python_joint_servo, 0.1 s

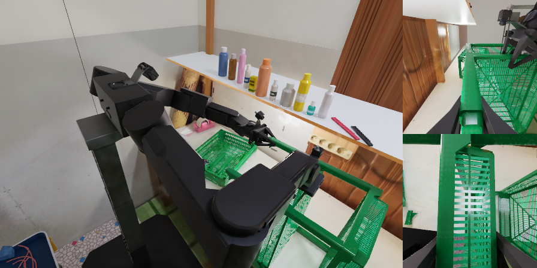R joints 72 86 -62 -103 -87 -1 50, 366 -502 373, 50 8 -86, 13 -99 -1, 56. L joints 66 10 -86 51 63 -23 10, 468 -313 387, 9 -100 0, -100 -9 0, 21. Camera -181 -690 900, 49 66 -56, 80 -59 0
right.servo_j([1.259, 1.496, -1.080, -1.792, -1.523, -0.022, 0.866])
right.gripper.move(0.056)
left.servo_j([1.154, 0.166, -1.506, 0.889, 1.092, -0.399, 0.166])
left.gripper.move(0.021)

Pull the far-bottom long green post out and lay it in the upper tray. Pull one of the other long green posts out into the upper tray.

right.servo_j([1.257, 1.490, -1.084, -1.718, -1.522, -0.003, 0.870])
right.gripper.move(0.015)
left.servo_j([1.148, 0.069, -1.504, 0.996, 1.100, -0.388, 0.157])
left.gripper.move(0.000)
